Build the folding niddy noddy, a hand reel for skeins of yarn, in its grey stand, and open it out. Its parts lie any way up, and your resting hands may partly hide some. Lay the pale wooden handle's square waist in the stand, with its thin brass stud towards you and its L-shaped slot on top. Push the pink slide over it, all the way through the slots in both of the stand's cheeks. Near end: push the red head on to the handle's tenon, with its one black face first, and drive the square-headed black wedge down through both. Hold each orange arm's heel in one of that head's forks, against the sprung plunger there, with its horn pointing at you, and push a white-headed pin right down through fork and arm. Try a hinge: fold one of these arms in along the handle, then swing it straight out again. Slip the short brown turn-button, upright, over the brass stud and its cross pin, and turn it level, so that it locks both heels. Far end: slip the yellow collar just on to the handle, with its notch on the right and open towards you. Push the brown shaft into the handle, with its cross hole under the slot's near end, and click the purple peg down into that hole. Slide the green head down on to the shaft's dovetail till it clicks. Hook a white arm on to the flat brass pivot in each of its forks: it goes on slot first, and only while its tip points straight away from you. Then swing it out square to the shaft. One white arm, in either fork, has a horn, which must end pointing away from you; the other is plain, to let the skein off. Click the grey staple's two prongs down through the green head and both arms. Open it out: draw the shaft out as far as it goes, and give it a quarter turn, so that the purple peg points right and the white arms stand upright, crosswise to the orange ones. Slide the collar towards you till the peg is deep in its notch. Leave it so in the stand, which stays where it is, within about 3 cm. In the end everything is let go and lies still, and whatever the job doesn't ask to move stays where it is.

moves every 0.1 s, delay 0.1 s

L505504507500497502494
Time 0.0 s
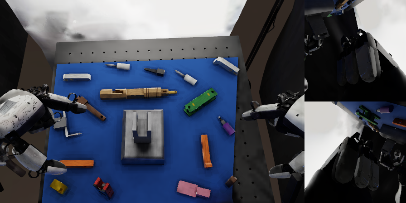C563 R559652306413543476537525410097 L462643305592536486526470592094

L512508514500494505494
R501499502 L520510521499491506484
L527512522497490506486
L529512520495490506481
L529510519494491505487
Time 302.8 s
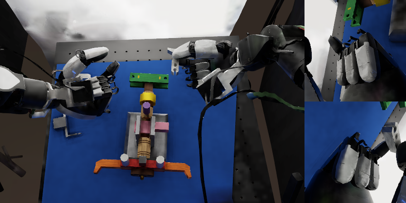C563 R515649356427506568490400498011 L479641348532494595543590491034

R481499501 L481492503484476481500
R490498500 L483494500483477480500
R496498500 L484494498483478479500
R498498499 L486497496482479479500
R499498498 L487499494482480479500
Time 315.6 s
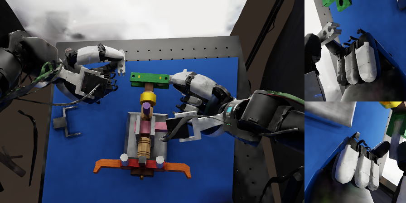C563 R517648339467502595493400500011 L484648354558506581500600493011

R500502498
R500502498
R500502498
R501501498
R500501499
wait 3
R500502497500501500500 L507501503502501499493
R499503494499502501500 L515501506504502499493
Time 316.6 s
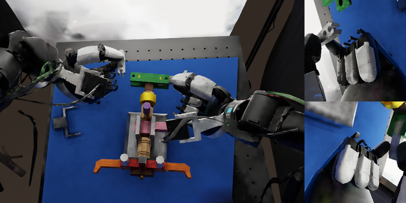C563 R517648338467503595493400500011 L484648354558505581500600493011

R498502494500502501500 L519500505503503499493
R498501494500502500500 L521498502502504498493
R498500496 L517499501501505499493
L513500500500504500493
R500498501500500500505 L510500500500503500493
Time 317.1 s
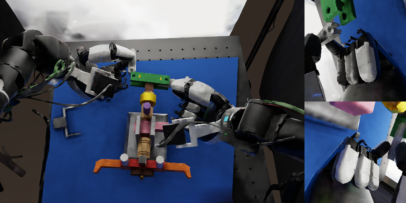C563 R516649336470503595493400501009 L490649355562502578501600496011

L508499499
L506500500500502500493
L506499500
L504499501
L503499500
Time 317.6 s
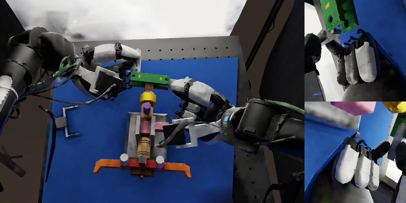C563 R516649336470504595493400502009 L493649355565502576501600497011

hold
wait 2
R500500501501500500525
R500500500501500500525
R499499500500500500516
R499500500500500500511
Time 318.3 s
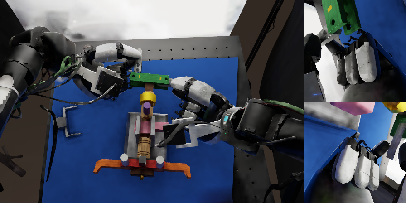C563 R516649336470504595493400502017 L494649355565502576501600497011

R500500500500500501508
R499500500500500501506
R500500500500500500505
R500500500500500500505
hold
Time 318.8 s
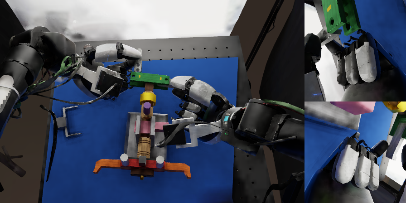C563 R516649336470504595493400502023 L494649355565502576501600497011

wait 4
R505502496 L499499500
R510504492 L497499501500500502493
R522505487499502501500 L498498501500500503493
R532503485497504502500 L499498500500500503493
R534498495491512508500 L500497499
R532492508486520513500 L501498498499500502493
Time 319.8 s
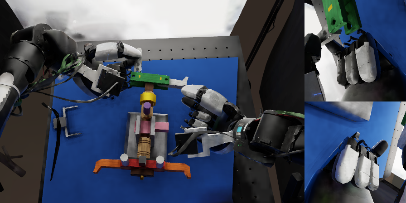C563 R524651331474507596497400507023 L494649355565504576498600497011

R524491513483523516500 L499499499
R519492514482523518500 L499498499500500502493
R514496514481521518500 L499498499
R511500515481520519500 L500498499500501501493
R511503519481521519500 L500499498
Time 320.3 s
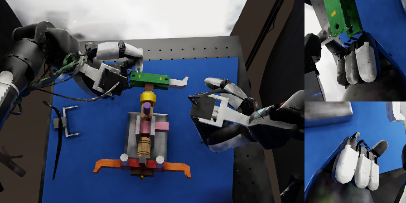C563 R533650335503536593531411533023 L494648355565507576495600496011

R512506521481521518500 L500500497500501501493
R512509522481520518500 L500500498
R514512522481520518500
R512511520483518515500
R510510517486516513500
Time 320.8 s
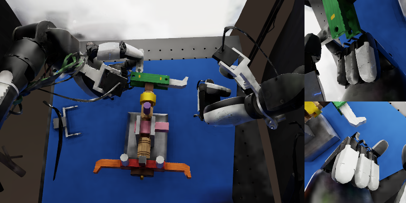C563 R540652345517567572569440540023 L495648354566507575494600496011

R505506512490511510500
R502505509492508508500
R500503504496503504500
R498502501
R498502499
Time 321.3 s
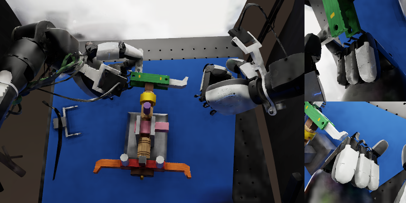C563 R543654350517579559582455536023 L494648354566507575494600496011

R497502499
R497501499
R498501499
hold
hold
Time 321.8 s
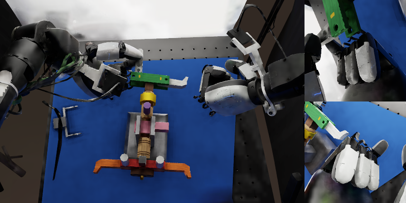C563 R542655350517579559582455536023 L494648354566507575494600496011

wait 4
L500499501
hold
L501499500
hold
L500500499501500500493
hold
L500500499
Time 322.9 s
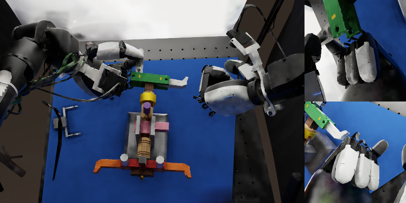C563 R542655350516579559582455537023 L495647354566507575494600496011

L499500499
L500500498
L500501497
L500503496
L501501496
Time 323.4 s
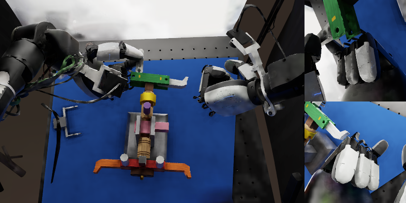C563 R542655350516579559582455537023 L495647353566506575494600496011

L503499497500501501493
L502499496
L502499495
L501501494
L500502494
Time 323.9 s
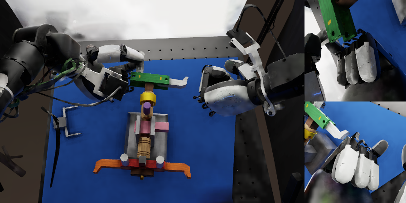C563 R542655350516579559582455537023 L495648352566507575493600496011

L499502495
L500500495
L500500496
L501501497
L502501497
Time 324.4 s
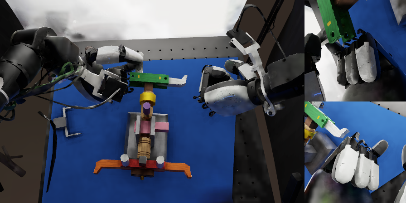C563 R542655350516579559582455537023 L494647351565506575493600497011

L502501498
L502500498
L501500498
hold
hold
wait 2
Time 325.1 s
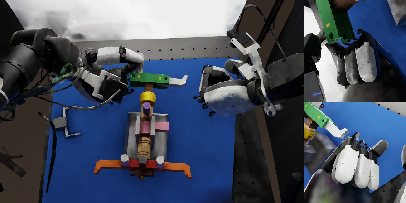C563 R542655350516579559582455537023 L495647351566507575493600497011

L501501499
hold
L500501499500499500493
L500501499
L500501497
L500500497
L499500496
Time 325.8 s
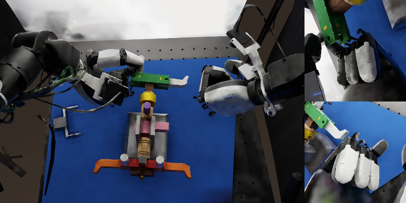C563 R542655350516579559582455537024 L495648349566507575493600496011

L499500497
L499500498
hold
hold
hold
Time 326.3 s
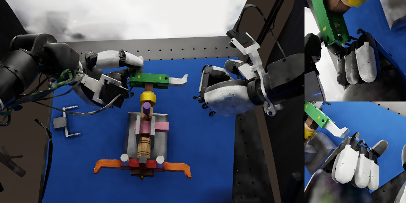C563 R542655350516579559582455537024 L495648348565506576494600497011

L498500500501497500506
L495499500502495499500
L494499498503495498500
L493499499502494499500
L492499499501493500500
L492498498501492500500
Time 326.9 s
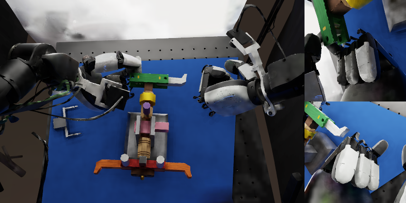C563 R542655350516579559582455537024 L493647348558504582496600498011

L491498497502490500500
L490498497502490500500
L490498495502491501500
L489499494501491501500
L489499492501491501500
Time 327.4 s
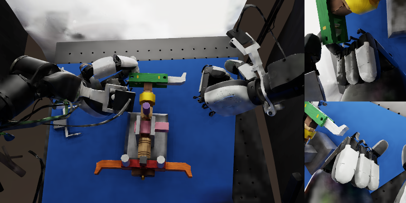C563 R542655350516579559582455537024 L491647348542502591497600499011

L489500491501492501500
L490500491501494501500
L492500492500495501500
L495500494
L497500497
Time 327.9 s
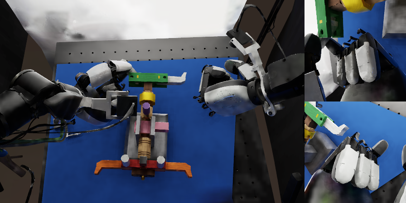C563 R542655350516579559582455537024 L488646345529501596497600500011

L498501498
L498501499
L499500499
hold
hold
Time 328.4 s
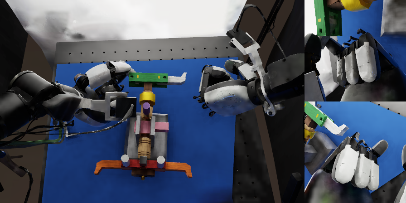C563 R542655350516579559582455537024 L488646345529501596496600500011

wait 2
L498502496500498501500
L496503493500495502500
L496502491500494501500
L497502490500494501500
L498502489500495501500
L499502489500495501500
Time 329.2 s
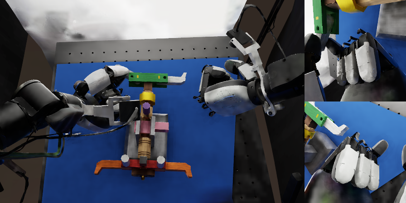C563 R542655350516579559582455537024 L486646342519501598496600500011

L499503490500495501500
L500503490499496501500
L500503492499497501500
L500503493499497501500
L501503494500497500500
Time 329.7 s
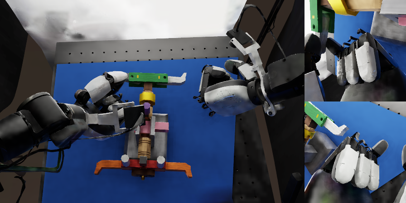C563 R542655350516579559582455537024 L486646339511501599495600500011

L501503494
L501503495499498500500
L502503495499497500500
L502503496
L501503497
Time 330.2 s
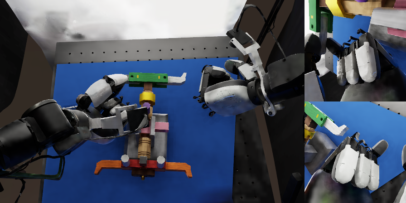C563 R542655350516579559582455537024 L486646338506500600496600500011

L501503497
L501503498
L501503498
L501502498
hold
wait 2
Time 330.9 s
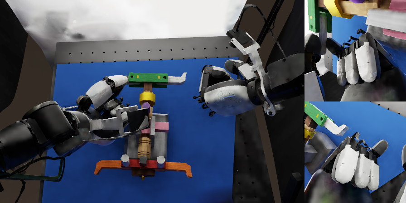C563 R542655350516579559582455537024 L486647337506500600496600500011

L501500502500501500490
L503499503
L502498504500500499523
L501498503501499499523
L501497503501499499514
L502495504502500499510
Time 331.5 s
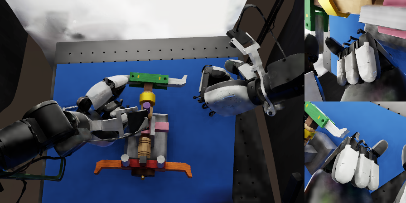C563 R542655350516579559582455537024 L486648337507502600494600498018

L502494505502500498507
L502494505502500498506
L501495504501499499505
L500497503501499499505
L500498502
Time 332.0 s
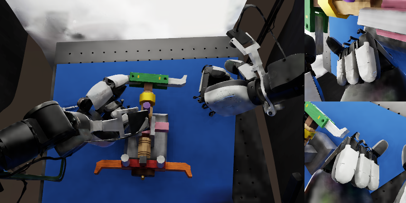C563 R542655350516579559582455537024 L486648337507502600495600498023

hold
hold
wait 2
L486500495
L473500490
L457495498504504508507
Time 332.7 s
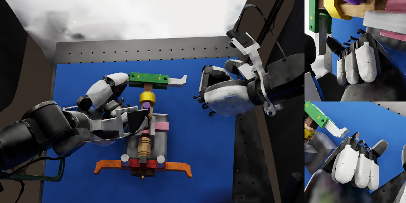C563 R542655350516579559582455537024 L486647336508500600497600500024

L447491509509507516507
L450490515513510522509
L455492514514514526508
L467501504511517527510
L475507496509518528508
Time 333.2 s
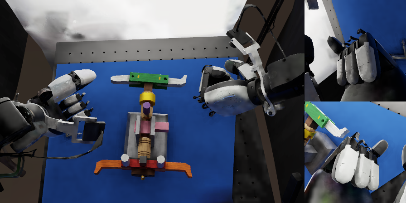C563 R542655350516579559582455537024 L467645338532491594466592521029

L482511490508519528509
L485513486507520528508
L489512484508521527508
L491511483509522526507
L492510483509523525508
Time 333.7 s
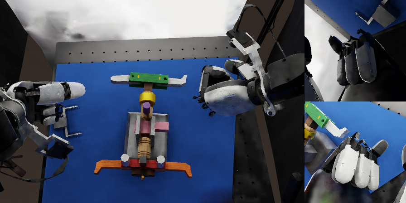C563 R542655350516579559582455537024 L460649333565503576439561550035

L492509483509523525507
L490507484510524525507
L489506484510524524506
L486507485509524524505
L483507486509524524505
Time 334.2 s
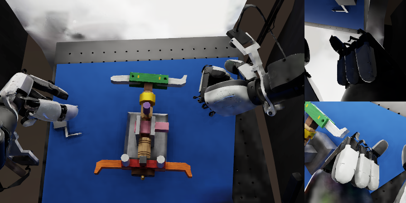C563 R542655350516579559582455537024 L455653326585527546448523582039

L481507490507521522500
L479507492506518520500
L484509495504513515500
L487511497502509511500
L494508498500504505500
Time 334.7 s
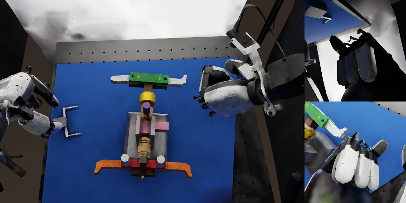C563 R542655350516579559582455537024 L448657322582552522474500597040

L498504499
hold
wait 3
L500511499
L500521499
L500524499
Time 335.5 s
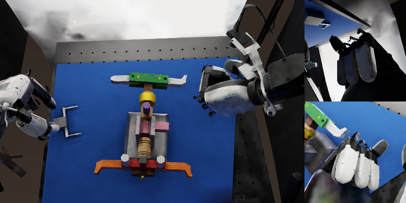C563 R542655350516579559582455537024 L447660322582554521476499597040

L501522499
L501517500
L500514500
L500508500500500501460
L500503500500500501460
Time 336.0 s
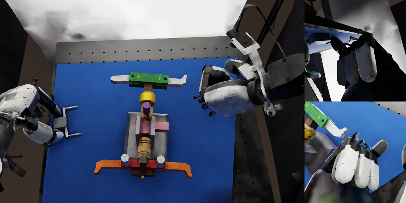C563 R542655350516579559582455537024 L447668322581554520476500597035

L500502500500500501472
L500501500500500501480
L500501500500500501480
L500501499500500500480
L500489499
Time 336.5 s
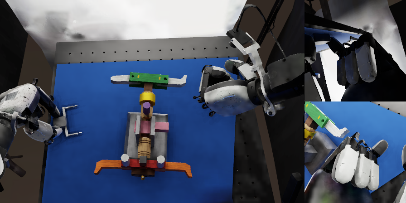C563 R542655350516579559582455537024 L447668322581555521475499597024

L500476499
L502470500
L499468503
L498480503
L499490501
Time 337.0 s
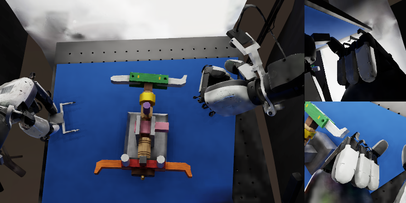C563 R542655350516579559582455537024 L447660322580556520476500597024

L499496500
L501498500
L501498500
L500498500
L500498501
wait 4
L508495503502507501490
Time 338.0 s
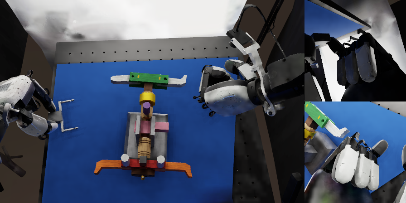C563 R542655350516579559582455537024 L447659322581555520476500597024

L517490505504513503490
L522484505507520507490
L523480504508524511490
L523478501510523515490
L522476499512521515490
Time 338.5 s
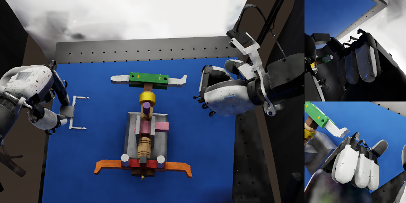C563 R542655350516579559582455537024 L455652323576565502506489599024

L524474497514520515490
L523475495515519517490
L523474495515517517490
L523474495515516517490
L525475497515516516490
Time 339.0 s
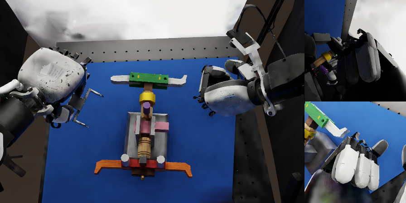C563 R542655350516579559582455537024 L464641324549587501544475586024

L527477497515516517490
L526479500515517517490
L528480501515518517490
L528483505515518518490
L529485509514518517490
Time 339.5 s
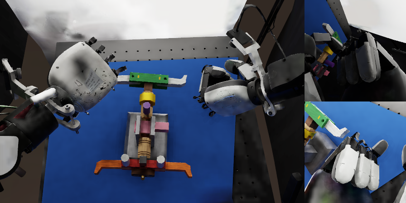C563 R542655350516579559582455537024 L472630325517597518574475563024

L533488511513519516490
L535490513513520516490
L538493515513522516490
L541496517513523516490
L543501517511523514490
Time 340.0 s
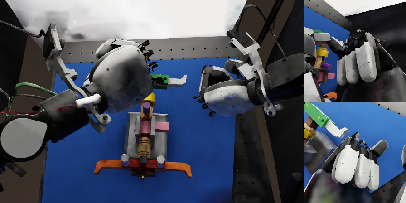C563 R542655350516579559582455537024 L486624332496592539595491529024

L545506515509523511490
L537513510504518507490
L529517507502514505490
L516515503501507503490
L506513501
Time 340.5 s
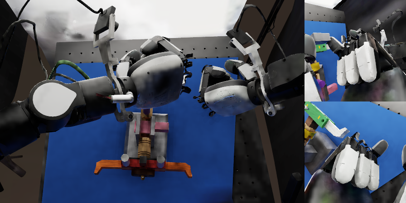C563 R542655350516579559582455537024 L501626339496585553600506499024

L502509500
L501507500
L500506500
L501506499
L501504499
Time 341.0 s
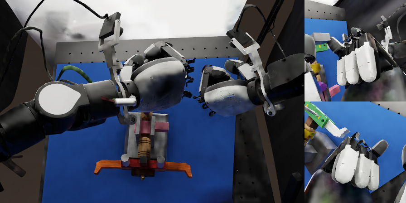C563 R542655350516579559582455537024 L502629339496585553600506498024

L501503499
L501502500
hold
hold
hold
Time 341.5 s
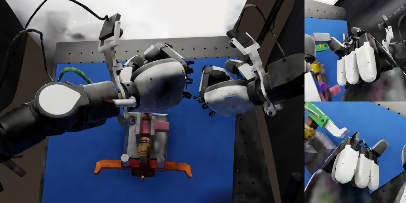C563 R542655350516579559582455537024 L502630339496585552600506498024

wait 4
L500500498
L499500497
L498501497
L499502497
L500502499
L500502500499500500490
hold
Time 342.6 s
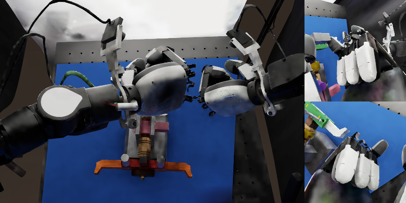C563 R542655350516579559582455537024 L503631338496585552600506497024

hold
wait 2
L499501501
L499501501
hold
hold
